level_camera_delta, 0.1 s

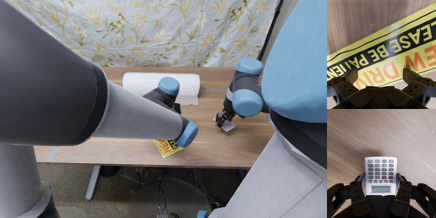R 274 565 432, 0 100 -1, -84 -1 -54, 53. L -42 622 428, -20 98 2, 3 3 -100, 85. Camera 627, -1 74 67, 100 2 0

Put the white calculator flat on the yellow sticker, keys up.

R500499502500500500477 L512502498499500500500
